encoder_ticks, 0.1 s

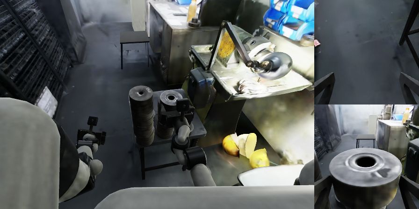R joints 31 4 -21 -124 -15 6 3, 533 -39 269, 98 18 -1, 18 -98 0, 89. L joints -12 4 26 -41 -23 -1 -15, 577 361 0, 75 10 -66, -2 -98 -18, 89. Torso joints 554. Base. Camera 64 58 724, 72 -5 -69, -3 -100 4
2403,2099,1807,637,1881,2117,2078,89,1917,2089,2346,1582,1785,2034,1879,89,554,0,0,2048

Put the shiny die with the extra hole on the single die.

2406,2109,1805,630,1881,2116,2082,90,1917,2089,2346,1582,1785,2034,1879,89,554,0,0,2048
